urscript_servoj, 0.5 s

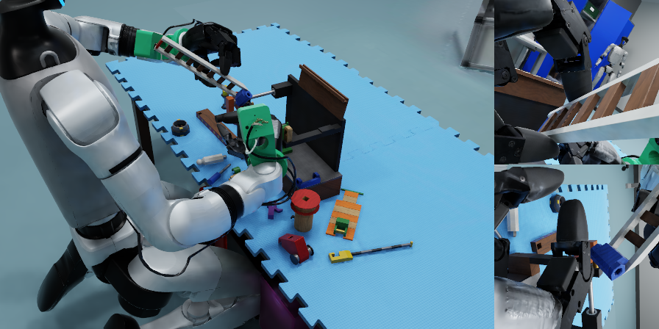R joints -15 -29 27 17 30 -11 31, 253 -35 171, -52 85 -5, 81 51 28, 12, tips 8 76 123, 5 97 116, -42 46 51. L joints -40 53 -55 11 -10 -42 18, 276 18 234, -16 -85 -51, -36 53 -77, 31, tips -6 -69 129, -7 -108 124, -46 -48 60. Camera -94 -681 655, 41 67 -62, 85 -53 0
servoj([-0.2532, -0.5110, 0.4651, 0.2883, 0.5262, -0.1943, 0.5495]) # right
rq_move(222) # right
set_thumb([0.008, 0.076, 0.123]) # right
set_index([0.005, 0.097, 0.116]) # right
set_middle([-0.042, 0.046, 0.051]) # right
servoj([-0.7027, 0.9212, -0.9633, 0.1891, -0.1708, -0.7398, 0.3176]) # left
rq_move(171) # left
set_thumb([-0.006, -0.069, 0.129]) # left
set_index([-0.007, -0.108, 0.124]) # left
set_middle([-0.046, -0.048, 0.060]) # left

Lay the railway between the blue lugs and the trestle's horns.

servoj([-0.2287, -0.5303, 0.5022, 0.1722, 0.4430, -0.1876, 0.4501]) # right
rq_move(128) # right
set_thumb([0.007, 0.074, 0.124]) # right
set_index([0.004, 0.100, 0.117]) # right
servoj([-0.6555, 0.8083, -0.8601, 0.1441, -0.0780, -0.6354, 0.6027]) # left
rq_move(255) # left
